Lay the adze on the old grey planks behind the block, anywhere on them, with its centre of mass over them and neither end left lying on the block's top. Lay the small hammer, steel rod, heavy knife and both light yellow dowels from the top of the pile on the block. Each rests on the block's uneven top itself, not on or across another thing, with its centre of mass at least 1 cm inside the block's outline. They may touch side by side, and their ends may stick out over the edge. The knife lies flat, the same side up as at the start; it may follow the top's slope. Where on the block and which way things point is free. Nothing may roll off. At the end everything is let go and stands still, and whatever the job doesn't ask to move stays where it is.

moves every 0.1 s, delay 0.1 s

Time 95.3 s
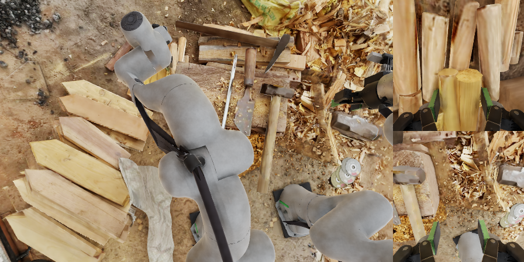C582 R632677291499600500599501484060e657597174 L481750342518598498598482487064e516633246

L500498499
L499498500500500501460
L500498500500500501460
L500498500500500501460
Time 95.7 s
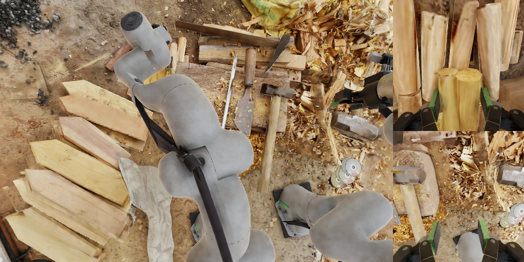C582 R632677291499600500599501484060e657597174 L481749342518598498598482487057e516633246

L500498499500500501460
L500499499500500501460
L500499499500500501460
L500499499500500501460
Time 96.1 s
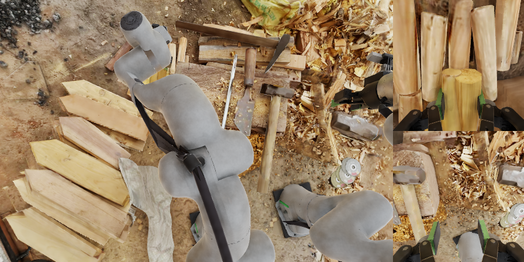C582 R632677291499600500599501483060e657597174 L481749342518598498598482487049e516633245

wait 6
L498492499
L497484499
L495471500
L492460499
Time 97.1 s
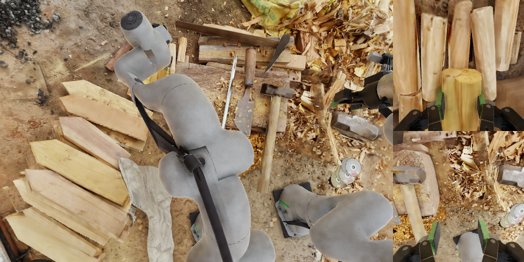C582 R632677291499600500599501483060e657597174 L481748342518598498598482487048e516633245

L491456497
L491456495
L492469495
L494482496
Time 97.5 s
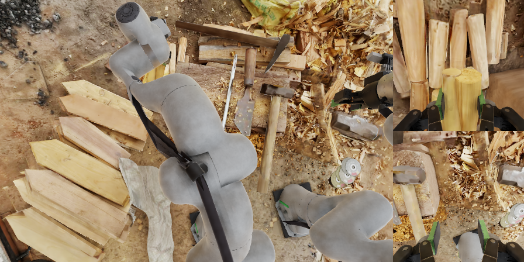C582 R632677291499600500599501483060e657597174 L479737343517599500598483486048e517629243

L495492496
L495497496
L495498496
L495498497
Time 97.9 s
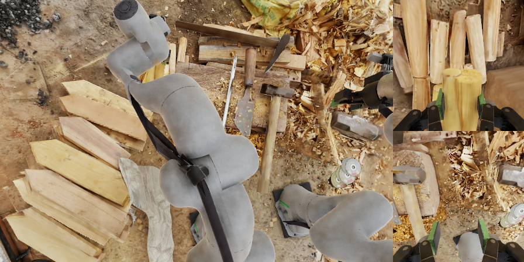C582 R632677291499600500599501483060e657597174 L479735343517599499598483486048e517627242

L496497498
L496497500
L498497502
L499499502
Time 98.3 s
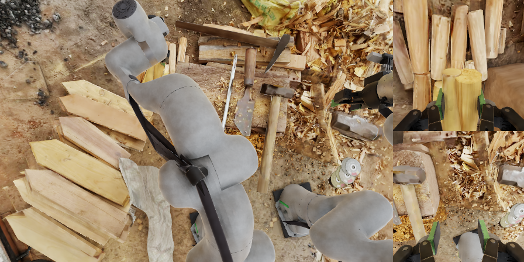C582 R632677291499600500599501483060e657597174 L478734341517599498598483487048e516627242

L500501502
L501502501
L501502501
L501502501
L501502501
L501502501
L501502501
L501502501
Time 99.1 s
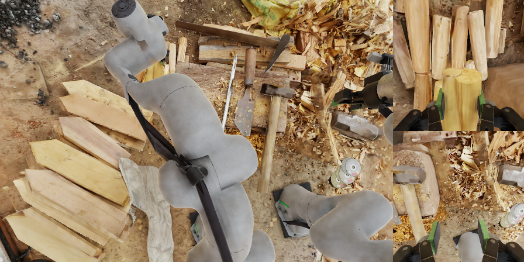C582 R632677291499600500599501483060e657597174 L478734341517599498598483487048e516627242

L500501502
hold
hold
hold
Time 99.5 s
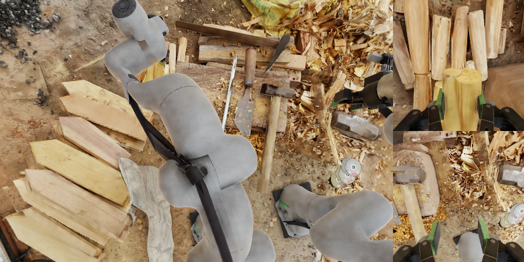C582 R632677291499600500599501483060e657597174 L478734342517599498598483487048e516628242

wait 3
L498488500
L496476500
L493454500
L490436499
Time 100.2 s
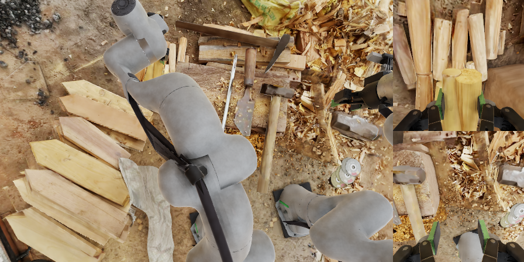C582 R632677291499600500599501483060e657597174 L477732343517599498598483487048e516627242

L501427492501499500490
L514425486502500502490
L531446479502500503490
L544468473502501504490
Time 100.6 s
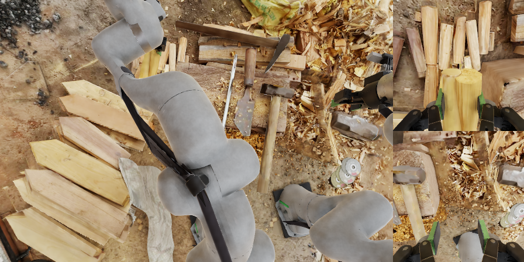C582 R632677291499600500599501483060e657597174 L476713344515599500598485487048e517622238

L553487468502501505490
L542497472502501504490
L541500471503500504490
L539499470503500504490
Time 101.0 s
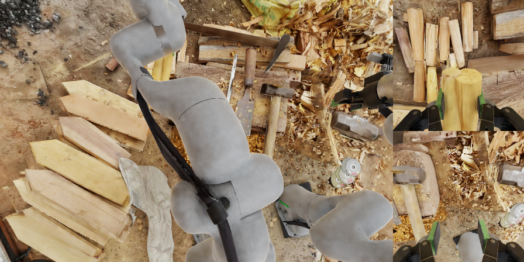C582 R632677291499600500599501483060e657597174 L490707341510599500598490486048e524613232

L542498469504500504490
L534497472504500503490
L537496471504500503490
L538496470504500504490
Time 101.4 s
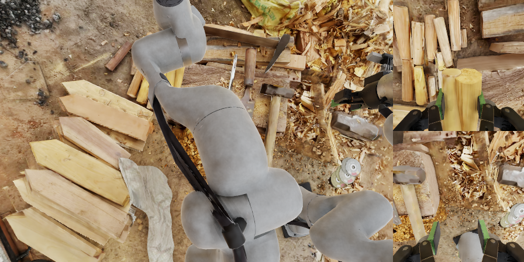C582 R632677291499600500599501483060e657597174 L501708337506600502599494486048e529607226

L542496469504500505490
L535496473504501503490
L537496472505501503490
L537496472505501504490
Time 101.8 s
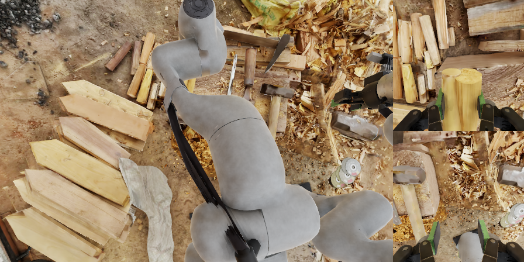C582 R632677291499600500599501483060e657597174 L512708334502600504599499485048e534602220

L540497470505500505490
L533497473504500503490
L533502473504500503490
L529507474504500502490
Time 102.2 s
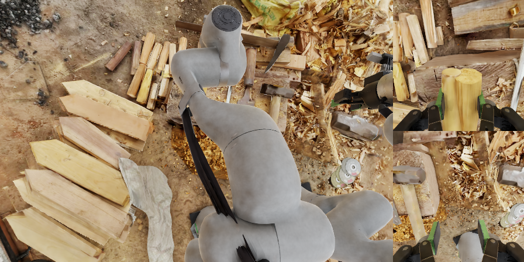C582 R632677291499600500599501483060e657597174 L524709330497600507599504485048e537599215

L526509476504500502490
L518514479503500501490
L509515483
L501513486
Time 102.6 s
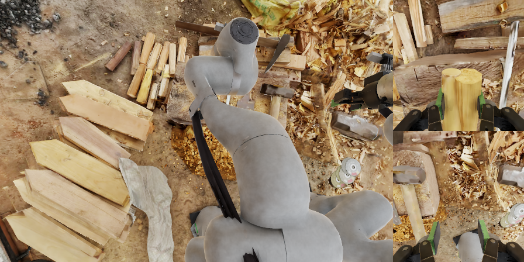C582 R632677291499600500599501483060e657597174 L531713327494600508599507484048e539598213

L498512488
L498511491
L497511492
L497510493
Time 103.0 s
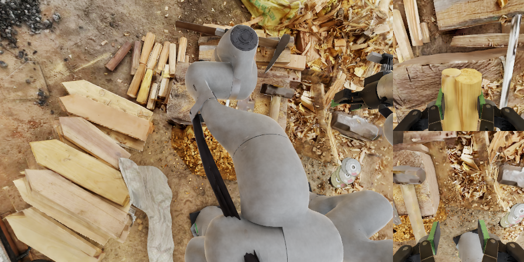C582 R632677291499600500599501483060e657597174 L532716325494599508599507484048e539598213

L497510494
L497511495
L497511496
L497512496
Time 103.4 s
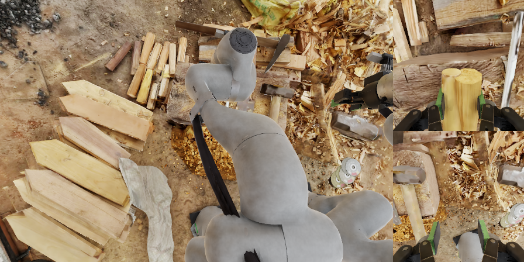C582 R632677291499600500599501483060e657597174 L532718325494599509598507484048e539598214

L497510496
L497507495
L497504495502500500528
L497503495502500500528
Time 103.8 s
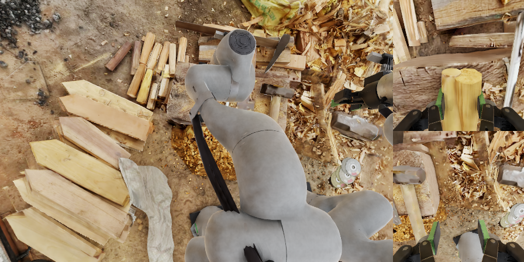C582 R632677291499600500599501483060e657597174 L532720325494599509598507484048e539599215

L497502495502500500528
L497502494501500500522
L497503493501500500510
L498502493
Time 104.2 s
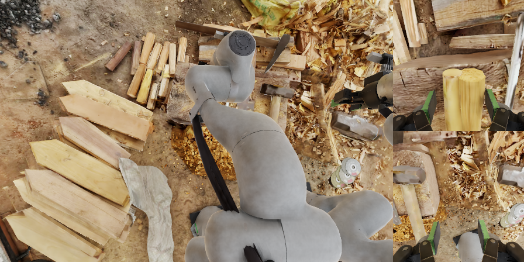C582 R632677291499600500599501483060e657597174 L532721325494599510598507484076e539599215

L498500494
L499497495
L499495497
L500495498
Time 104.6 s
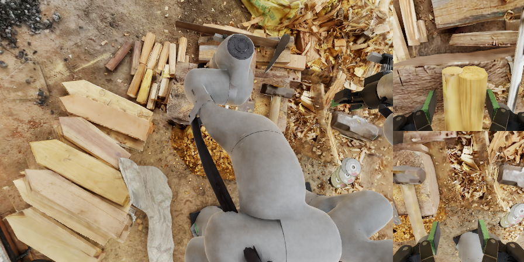C582 R632677291499600500599501483060e657597174 L531722324494599510598508484076e539599215

L500497499
hold
hold
hold
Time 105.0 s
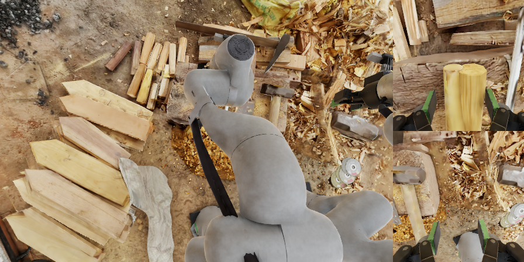C582 R632677291499600500599501483060e657597174 L531721323494599511598508484076e539598213

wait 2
L501488499
L502476498
L502453495
L503434492
L496423484501500499500
L489421477503500498500
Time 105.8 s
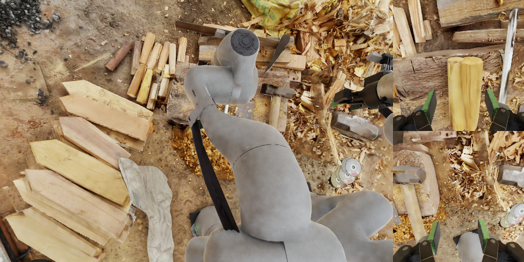C582 R632677291499600500599501483060e657597174 L531710322494599511598508484076e538595207

L475433465507500495500
L464446455510501493500
L463464453510502493500
L472476457510502492500
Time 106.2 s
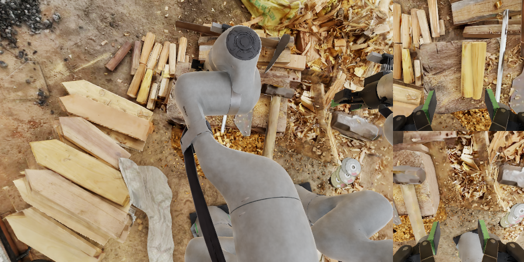C582 R632677291499600500599501483060e657597174 L523689314495598517599507485076e536591190

L484483468509502492500
L492488478508502493500
L495490485507502494500
L500493493505501495500
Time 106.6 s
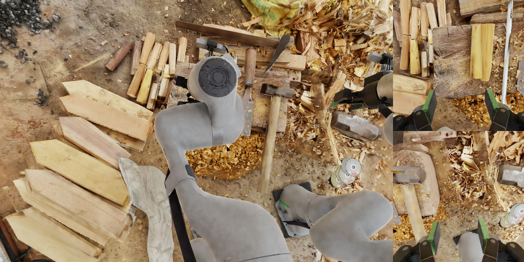C582 R632677291499600500599501483060e657597174 L515683303499597524599505485076e534589174

L500493496505501495500
L500493497504501495500
L499493498505501495500
L499492497505501495500
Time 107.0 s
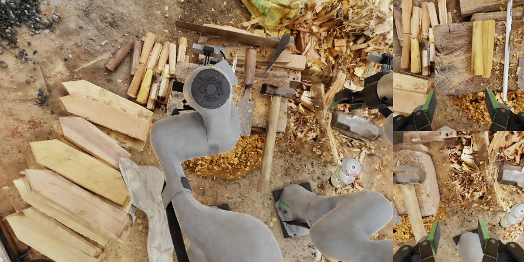C582 R632677291499600500599501483060e657597174 L513683300500597526599504485076e534590170

L499491496505501495500
L499491496505501495500
L500491497505501495500
L502492499504501496500
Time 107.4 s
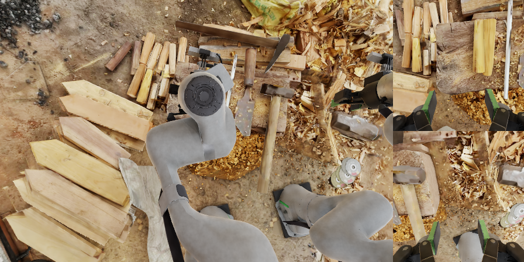C582 R632677291499600500599501483060e657597174 L511682298502596528599503485076e533590167

L503493501503501496500
L505494502503501497500
L505495503503501497500
L505495503503501497500
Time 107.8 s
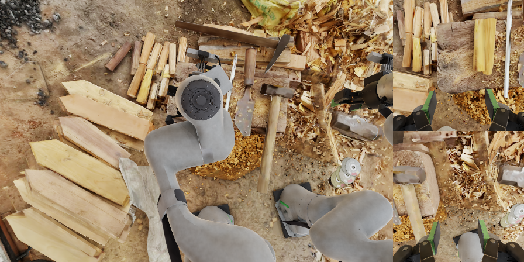C582 R632677291499600500599501483060e657597174 L510681298502596528599503485076e533590166

L505495503503501497500
L504495502502501497500
L502497501
L501498500
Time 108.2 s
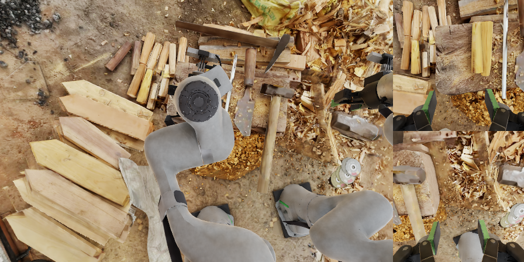C582 R632677291499600500599501483060e657597174 L511680298504595530599501484076e533590165

hold
hold
hold
hold
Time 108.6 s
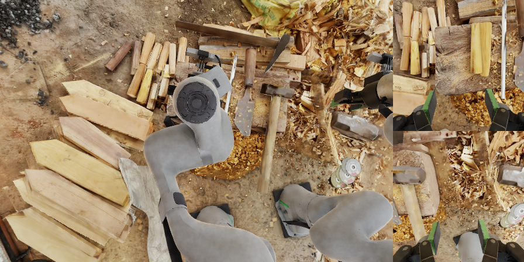C582 R632677291499600500599501483060e657597174 L511680298505595531599500484076e533590165

hold
hold
hold
hold
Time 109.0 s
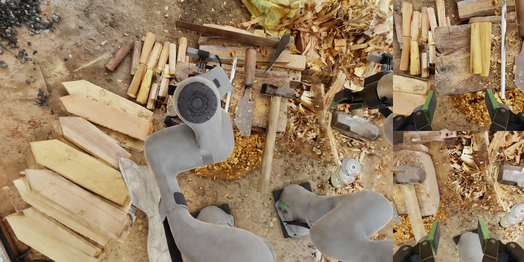C582 R632677291499600500599501483060e657597174 L512680298505595531599500484076e533590165

hold
hold
hold
hold
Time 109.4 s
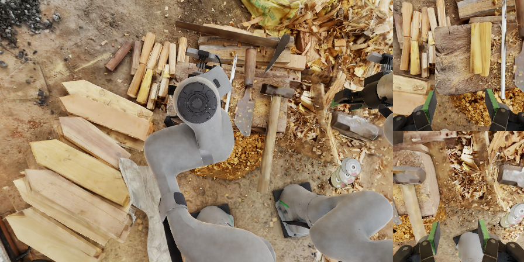C582 R632677291499600500599501483060e657597174 L511680298505595531599500484076e533590165

hold
hold
hold
hold
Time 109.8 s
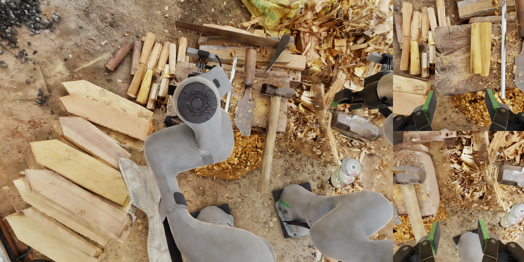C582 R632677291499600500599501483060e657597174 L511680298505595531599500484076e533590165

done
